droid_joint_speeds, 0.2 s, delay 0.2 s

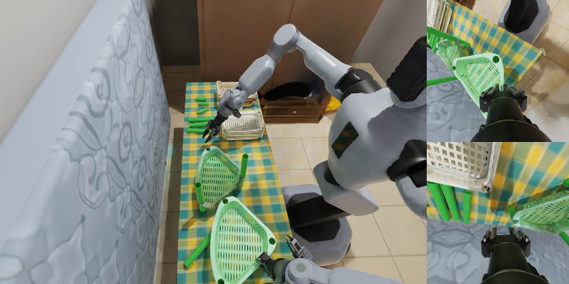R joints -139 -29 67 90 -70 10 -6, 578 -353 118, 57 22 -79, -23 97 11, 43. L joints 113 23 -54 -105 10 -23 31, 435 291 169, 19 -30 -93, -52 78 -36, 14. Camera 617 415 1119, -7 -60 -80, -99 12 0

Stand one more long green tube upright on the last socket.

[-0.13, -0.10, 0.00, -0.44, 0.45, 0.27, -0.23, 0.54, 0.00, 0.00, 0.00, 0.00, 0.00, 0.00, 0.00, 1.00]
